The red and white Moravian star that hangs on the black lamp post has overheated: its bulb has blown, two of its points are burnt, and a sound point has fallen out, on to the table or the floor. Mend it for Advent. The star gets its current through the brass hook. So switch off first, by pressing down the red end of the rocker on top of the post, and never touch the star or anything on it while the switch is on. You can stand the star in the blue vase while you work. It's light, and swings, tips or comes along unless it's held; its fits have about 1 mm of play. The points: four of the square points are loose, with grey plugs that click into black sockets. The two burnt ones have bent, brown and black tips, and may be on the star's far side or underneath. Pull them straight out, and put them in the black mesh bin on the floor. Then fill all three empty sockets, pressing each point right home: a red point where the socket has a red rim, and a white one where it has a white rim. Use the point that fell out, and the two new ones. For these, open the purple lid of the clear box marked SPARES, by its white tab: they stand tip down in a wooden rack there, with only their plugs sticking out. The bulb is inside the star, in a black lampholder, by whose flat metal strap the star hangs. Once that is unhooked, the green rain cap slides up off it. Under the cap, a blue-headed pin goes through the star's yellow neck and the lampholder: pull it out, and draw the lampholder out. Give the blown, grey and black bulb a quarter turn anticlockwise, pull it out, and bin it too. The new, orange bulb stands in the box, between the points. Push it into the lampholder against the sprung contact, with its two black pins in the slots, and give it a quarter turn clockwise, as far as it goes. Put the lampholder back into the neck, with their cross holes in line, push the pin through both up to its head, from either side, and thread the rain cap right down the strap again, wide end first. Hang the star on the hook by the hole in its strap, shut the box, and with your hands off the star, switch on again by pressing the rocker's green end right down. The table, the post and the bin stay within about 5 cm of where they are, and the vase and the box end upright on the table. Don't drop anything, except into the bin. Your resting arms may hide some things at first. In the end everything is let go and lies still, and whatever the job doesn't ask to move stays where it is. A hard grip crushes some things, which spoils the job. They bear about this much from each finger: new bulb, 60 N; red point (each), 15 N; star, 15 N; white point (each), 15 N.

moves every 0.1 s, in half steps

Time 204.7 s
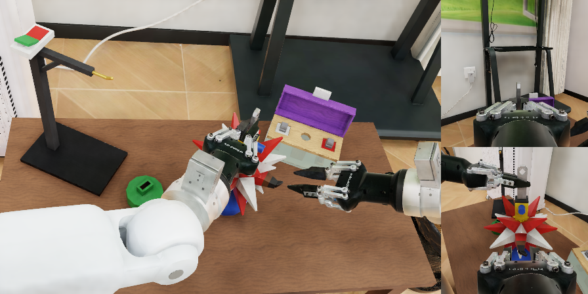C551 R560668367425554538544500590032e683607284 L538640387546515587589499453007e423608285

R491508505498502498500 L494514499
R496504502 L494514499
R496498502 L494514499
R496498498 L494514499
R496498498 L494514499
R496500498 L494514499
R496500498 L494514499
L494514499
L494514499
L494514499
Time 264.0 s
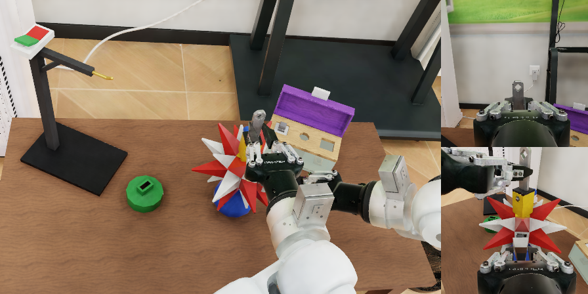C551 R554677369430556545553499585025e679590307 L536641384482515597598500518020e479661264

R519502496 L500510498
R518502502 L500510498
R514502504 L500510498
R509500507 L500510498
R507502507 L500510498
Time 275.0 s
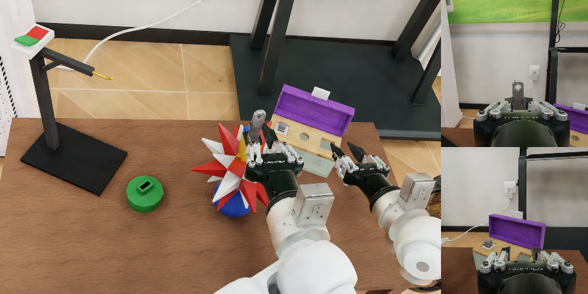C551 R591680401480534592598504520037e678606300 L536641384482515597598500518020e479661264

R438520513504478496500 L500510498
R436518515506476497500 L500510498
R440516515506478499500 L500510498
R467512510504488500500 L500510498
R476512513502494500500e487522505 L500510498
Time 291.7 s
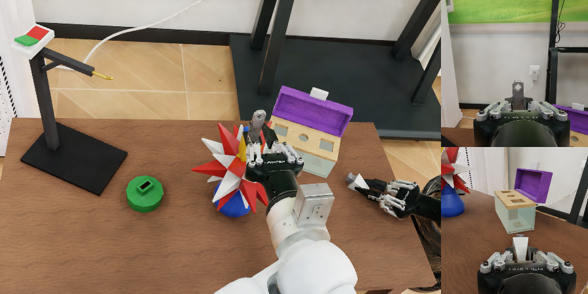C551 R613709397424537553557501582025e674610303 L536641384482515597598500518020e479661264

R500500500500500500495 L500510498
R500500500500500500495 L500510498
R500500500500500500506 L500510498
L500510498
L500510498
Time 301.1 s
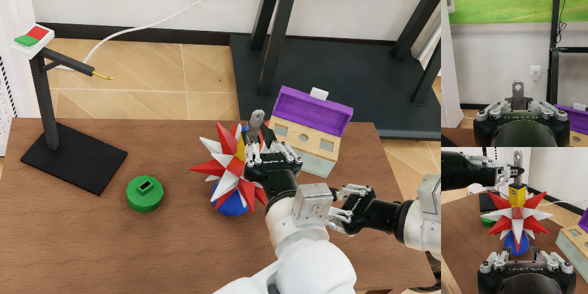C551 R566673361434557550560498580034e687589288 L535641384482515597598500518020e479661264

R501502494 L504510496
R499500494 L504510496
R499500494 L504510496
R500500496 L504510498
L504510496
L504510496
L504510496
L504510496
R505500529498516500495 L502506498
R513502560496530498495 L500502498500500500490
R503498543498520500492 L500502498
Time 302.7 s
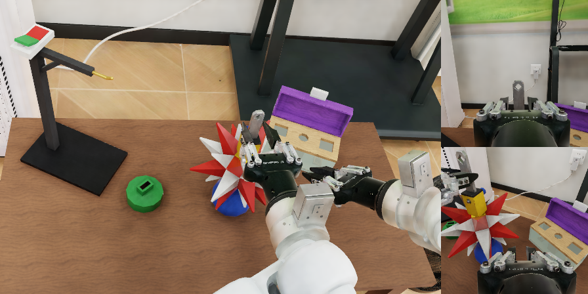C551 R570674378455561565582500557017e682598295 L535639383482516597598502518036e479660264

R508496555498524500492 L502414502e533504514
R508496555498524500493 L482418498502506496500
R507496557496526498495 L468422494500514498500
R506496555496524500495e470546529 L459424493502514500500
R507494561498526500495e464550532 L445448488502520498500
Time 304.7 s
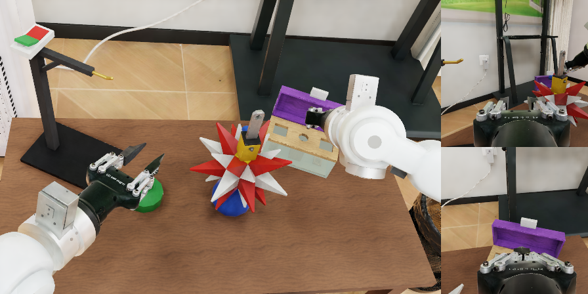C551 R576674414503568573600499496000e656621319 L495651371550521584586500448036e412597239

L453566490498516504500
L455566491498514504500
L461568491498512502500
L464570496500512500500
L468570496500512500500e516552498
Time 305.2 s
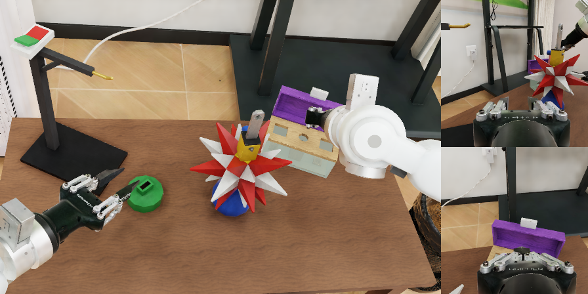C551 R576673414503568573600499496000e656621319 L487668368561523576578500437036e413601239

L470570499500508502500
L474566501500506502500
L480560500500506500500
L486542502
L497534510500502500500
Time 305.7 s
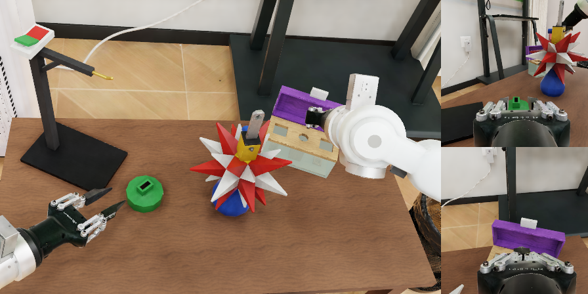C551 R576673414503568573600499496000e656621319 L482683368565524572574500433036e417612240

L508526515
L508524517
Re504490504 L507518513500502500500
Re504490504 L507516511
L507512509
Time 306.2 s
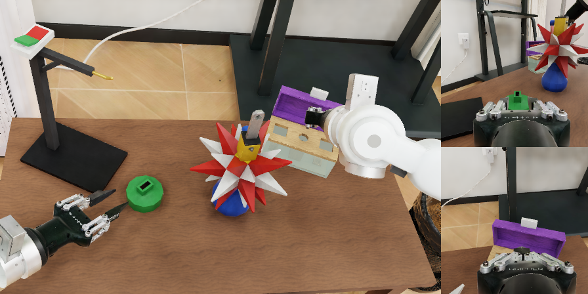C551 R576673414503568573600499496000e656620320 L484689370566524571574500432036e420618242

L507512507500502500500
L507510507
L505510511
L507508507
L505502505
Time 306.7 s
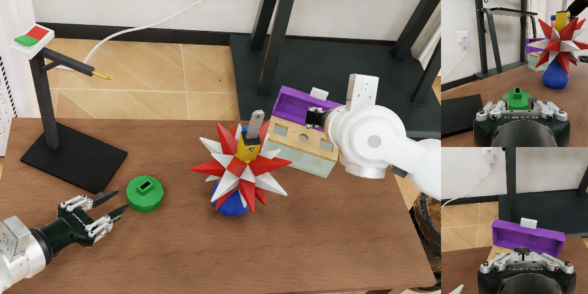C551 R576673414503568573600499496000e657620320 L485692372566524571573500432036e421621243

L504498502
L502496502
L502496502
L504498502
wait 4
L516508516500502500500
L529514530
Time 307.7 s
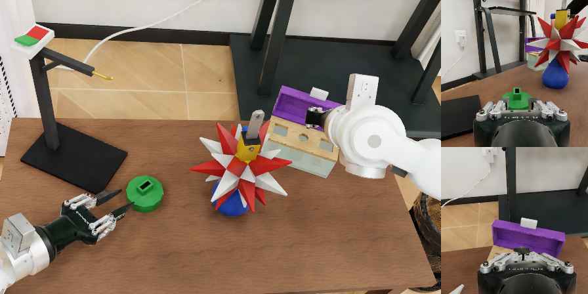C551 R576673414503568573600499496000e657620320 L487692374567524570572500431036e422623245

L529512532502502500500
L519510526
L515510524
L516508520
L512506516
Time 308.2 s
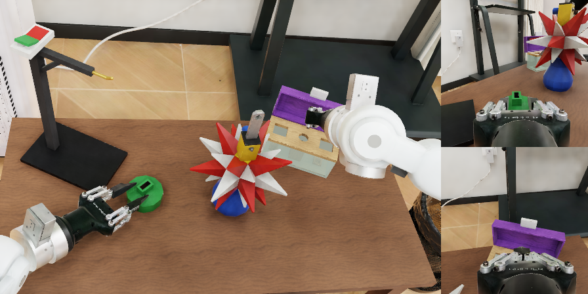C551 R576673414503568573600499496000e657620320 L492695379568524570572501430036e426628249

L509504513
L507504511
L507504511
L507504513
L507504513
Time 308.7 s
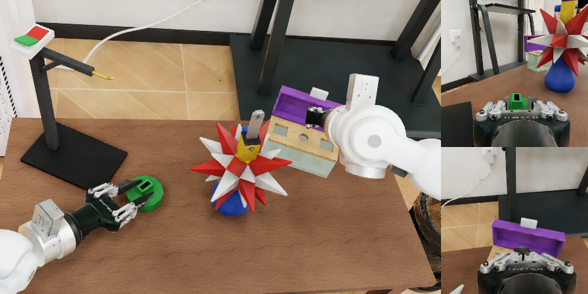C551 R576673414503568573600499496000e657620320 L495696382568524570572501430036e428631251

L503502506
hold
L498502502500500500464
L498502500500500500464
L498500500500500500475
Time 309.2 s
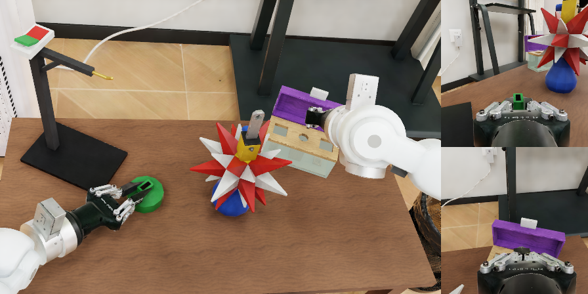C551 R576673414503568573600499496000e656619320 L495696383568524570572501430018e428630252

L500500500500500500483
L500500500500500500483
L500500500500500500483
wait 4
R510478535490498501500 L500456498500502500490
R520454571478494501500 L500410498500506500490
R529446594482498500500 L500394500502512500490
R526466588486500500500 L504406498502518498490
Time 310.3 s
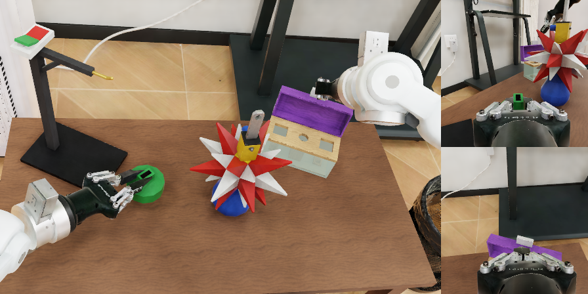C551 R579668425500578563600499500000e654614326 L495682381572525565567500426018e423624251

R520492573484500500500e475452545 L500418496502520498490
R518508552488502501500e484454536 L500418498504520500490
R516522534494502497500 L502418498504520500490
R508540517494500497500 L504418498502520500490
R500530498 L514422500502522500490
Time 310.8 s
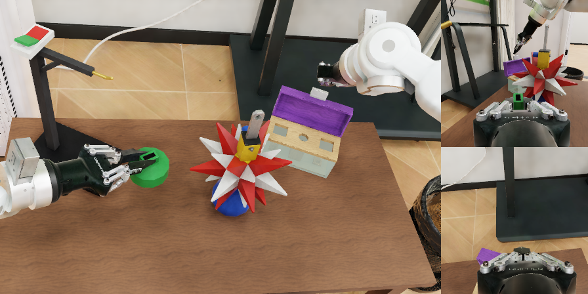C551 R582672434500583556600500500000e651607332 L497664379583525550552499415018e419617254

R496520481e510478503 L526422501502524500490e505504529
R489514471e514472502 L532426502502524498490e508510533
R492504465 L542432505504522498490
R489502454 L549442508504522500490
R488502450 L558450503502524500490
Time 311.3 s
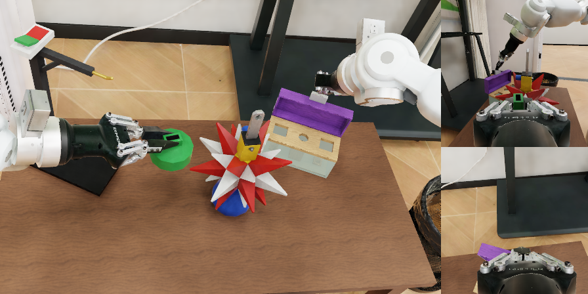C551 R580672428501582557600500499000e653604332 L509649378592524532532500405018e421618263

R486508450e515488494 L560452503500522500490
R485510454e513486495 L562454503500522500490
R489508456 L562456501502522498490
R485516452 L536472504502514498490
R482526444 L509490505
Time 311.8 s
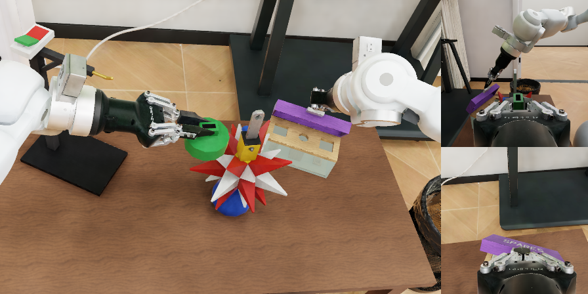C551 R577674417501582557600500499000e656603330 L521640378596523517517501401018e425621275

R484544444 L498500504
R488550450
R490552463
R493550471
R494540483
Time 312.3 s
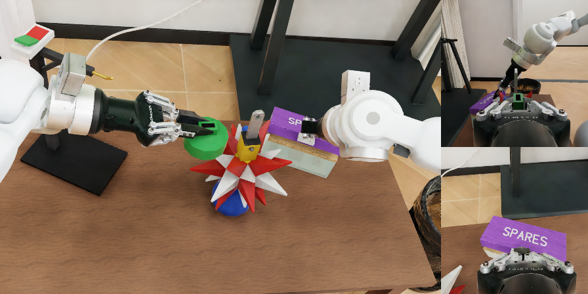C551 R575683409501582557600500500000e657607327 L521640378596524517517501401018e425621275

R495534487
R497518494
R498508496
R494484479498500500536
R490468463498500500536
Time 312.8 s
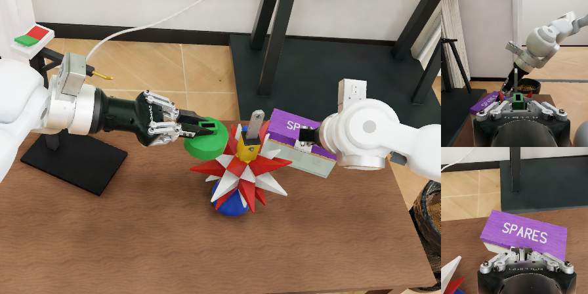C551 R575687406501583555600499499008e656609327 L521640378596524516517501401018e425621275

R484458462502498500528
R488472480502498500510
R490478483
R494478483
R492476483
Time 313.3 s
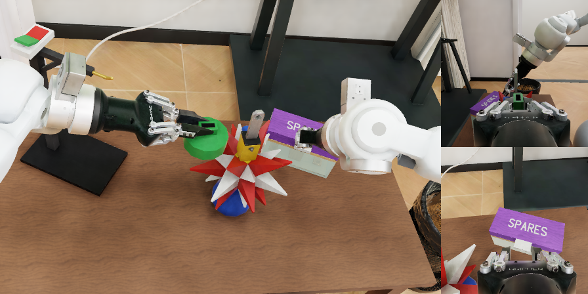C551 R573680399501583556600499500036e658607326 L521640378596524516517501401018e425621275

R494480485
R495484489
R495486489e503480506
R497486490e503476506
R497486492
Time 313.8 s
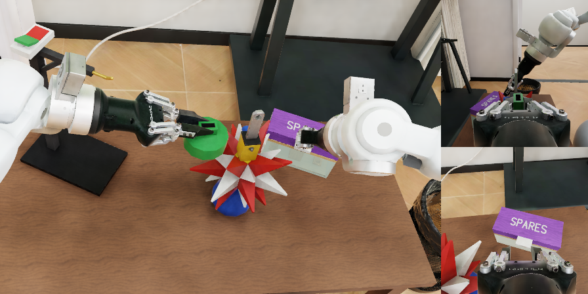C551 R572676396500583556600499500036e659604327 L521640378596524516517501401018e425621275

R497488492
R499494494
R498496498
R500498500
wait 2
L510462501
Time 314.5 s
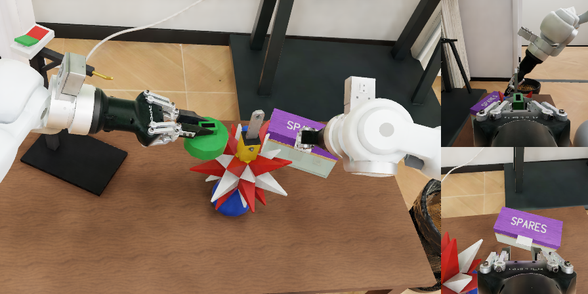C551 R571675395501583556600499500036e659603327 L521639378596524516517500401018e425620276

L520422504
L525394507
L527396507
L545430509
L561460513
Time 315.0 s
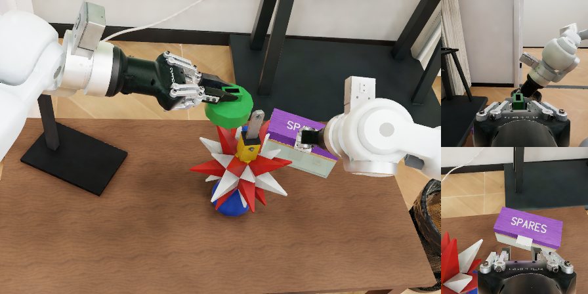C551 R571675395501583556600499500036e659603327 L529620380596524517517500402018e425617281

L561480509
L549498508
L539512507
L534518504
L524514503
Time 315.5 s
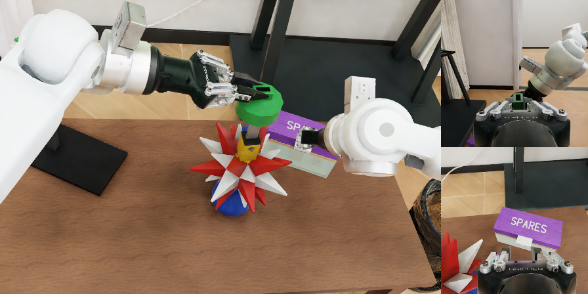C551 R571675395501583556600499500036e659603327 L540620382596523516517501401018e430620286

L512518501e512516501
L502520500e508514497
L500518500
L498514500
L500516500
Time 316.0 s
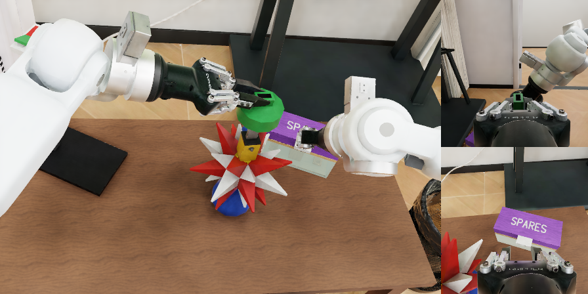C551 R571675395501583556600499500036e659603327 L541624382596524517517501401018e431622286

L500518500
L500514498
L500510498
L500506498
L500504498
L502504498
L502504498
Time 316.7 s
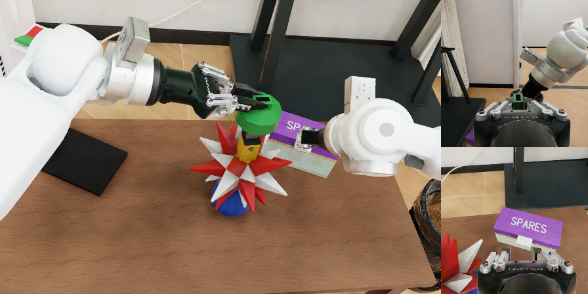C551 R571675395501583556600499500036e659603327 L541626382596524517517501401018e431623285

hold
L500506500
L500512500
L500512500
L500512500
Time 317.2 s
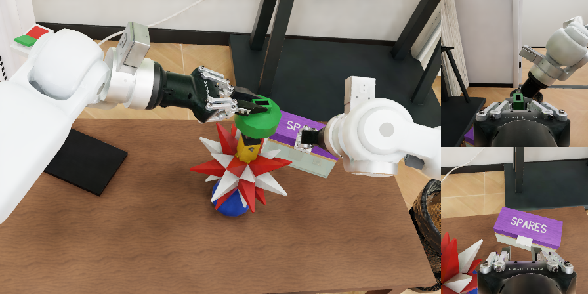C551 R571675395501583556600499500036e659603327 L541628382596524516517501401018e432623285

L500512500
L500512500
L500512500
L500514502
L500512502
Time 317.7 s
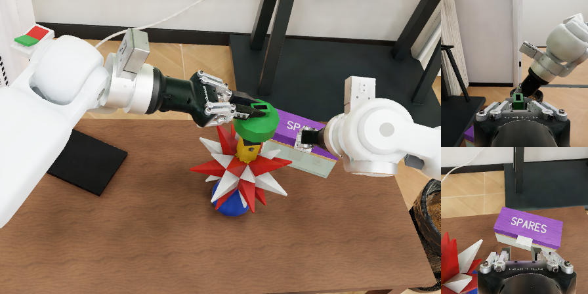C551 R571675395501583556600499500036e659603327 L541630382596524516517501401018e432624285

L500512500
L500514500
L500514500
L500514500
L500514500
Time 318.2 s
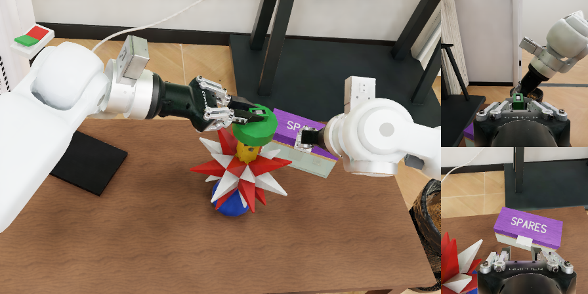C551 R571675395501583556600499500036e659603327 L541633382596523516517501401018e432625284

L500514500
L500512502
L500514502
L500514500
L500514500
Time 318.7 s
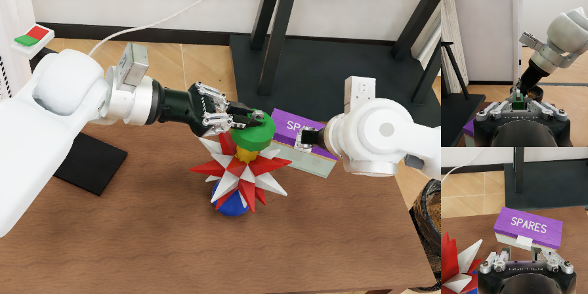C551 R571675395501583556600499500036e659603327 L541636382596524516517501401018e433626284

L500514500
L500514500
L500514500
L502514502
L502514502
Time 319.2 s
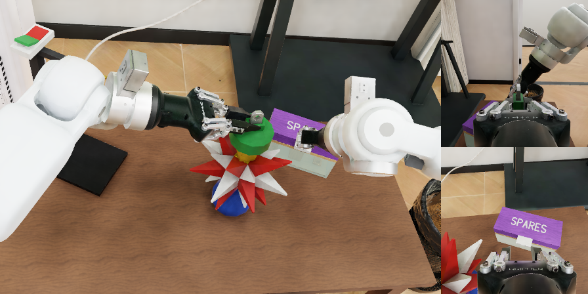C551 R571675395501583556600499500036e659603327 L541639382596524516517501401018e433627284

L500514500
L498514500
L500514500
L500514500
L500514500
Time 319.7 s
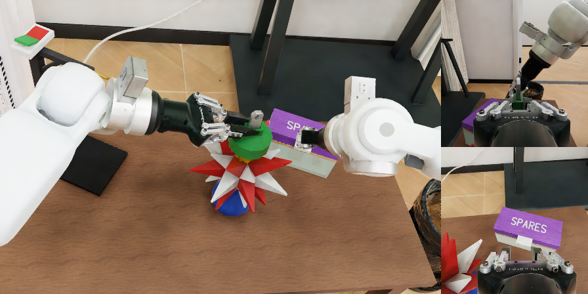C551 R571675395501583556600499500036e659603327 L541642382596523516517501401018e434627283

L500514500
L500514500
L500514500
L500512500
L500514500
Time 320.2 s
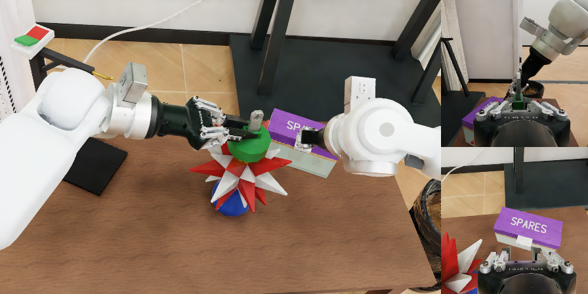C551 R571675395501583556600499500036e659603327 L541645382596523517517501401018e434628283

L500520498
L500500500500500500490
L500500500
hold
hold
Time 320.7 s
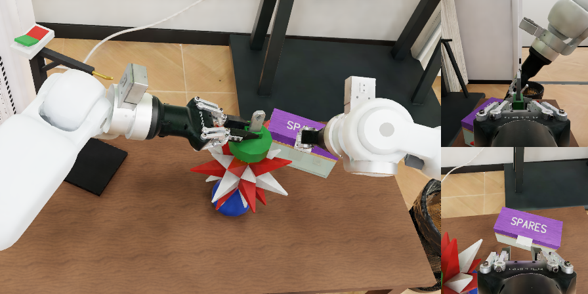C551 R571675395501583556600499500036e659603327 L542645382596522516517501401018e434628283

hold
L498502502500500500515
L498502502500500500515
L498502500500500500513
L502498498500500500505
hold
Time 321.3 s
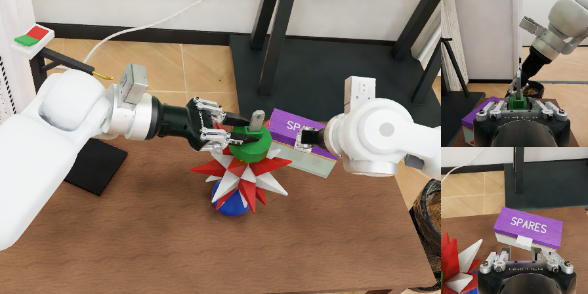C551 R571675395501583556600499500036e659603327 L541645382596523517517501401032e434628283

hold
hold
L504490502
L508480503
L512472503500500502500
L513470506
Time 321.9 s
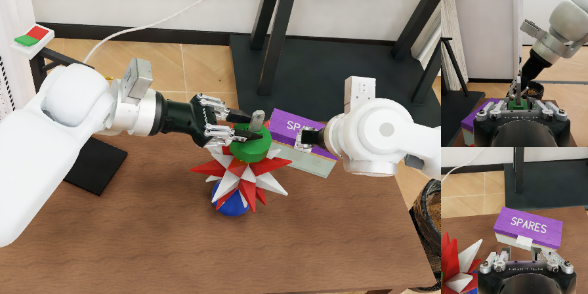C551 R571675395501583556600499500036e659603327 L542643383596524517517500401032e434628284

L510478503
L506488503
L502496502500500500468
L500496502500500500468
L500496502500500500479
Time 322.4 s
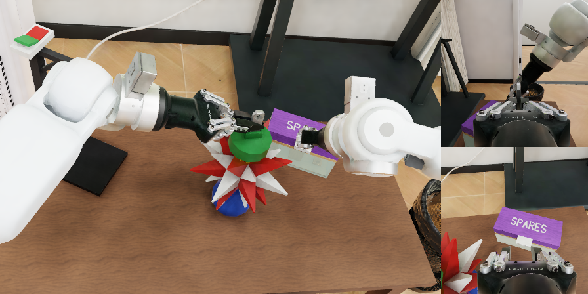C551 R571675395501583556600499500036e659603327 L544641383596524516517501401007e434627285

L500496502500500500494
L500496500500500500494
L502498500500500500494
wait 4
L500468500
L500440500
L500416502
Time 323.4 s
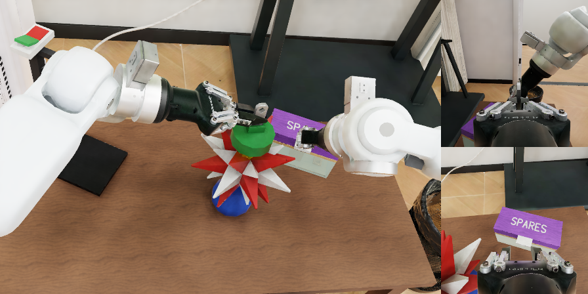C551 R571675395501583556600499500036e659603327 L544634383595525516517499401007e433626285

L500416502
L483424504502492498494
L469430508502482498494
R500504496 L450452512502472500494
L443478505502468500494
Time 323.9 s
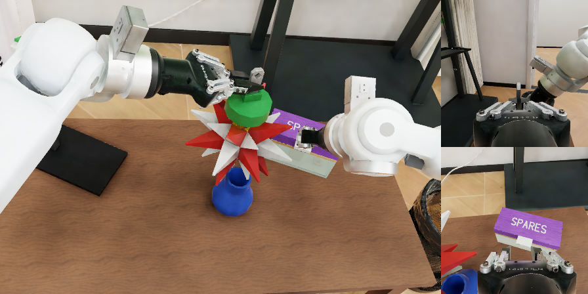C551 R571674395501583556600499500036e659603327 L538620385593525528529500404007e429622282

L435498503500466500494
L435498503500466500494
L437502505500464500494
L437508505500464500494
L439518503500466502494
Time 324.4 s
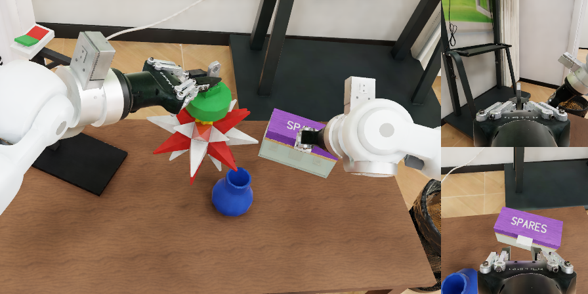C551 R571675395501583556600499500036e659603327 L520621389579525556558499419007e421620263

L437522505500466502494e479474437
L439526503500466500494e481474441
L439534503500466500494
L466524498500480500494
L466526500500482500494
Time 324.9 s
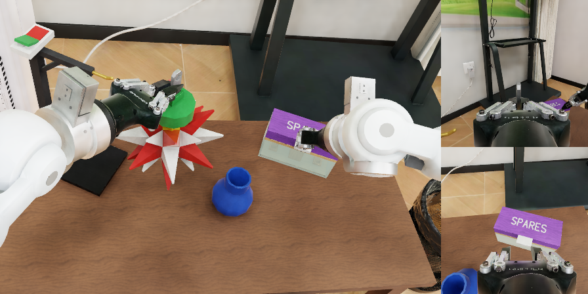C551 R571675395501583556600499500036e659603327 L505629390559527576579500438007e418616250

L451530508502472500494
L461528504500478502494
L470524500500484500494
L461518508502482500494
L459524507500482500494
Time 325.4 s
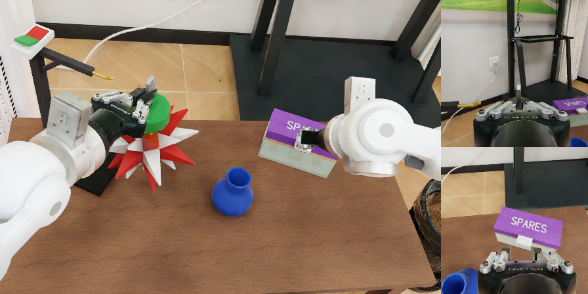C551 R571675395501583556600499500036e659603327 L493636392542527587590500456007e419616244

L473516505502486500494
L477508505502492500494
L479502506
L477500509
L479500510
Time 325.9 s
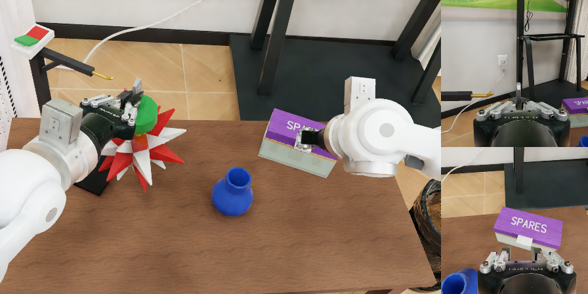C551 R571675395501583556600499500036e659603327 L487639393538527588592500460007e419616243

L483500508
L483498508502498500494
L481496508
L483496506
L489496505
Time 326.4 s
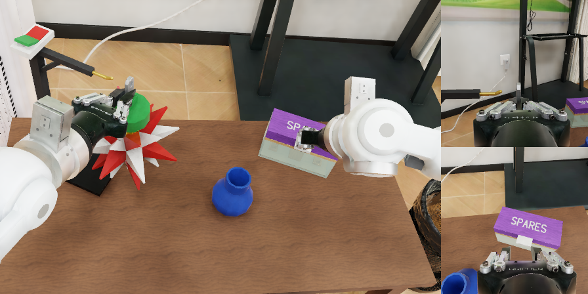C551 R571675395501583556600499500036e659603327 L484640395537527589592500461007e418616243

L496496502
L498496502
L498496502
L498496502
L498496502
hold
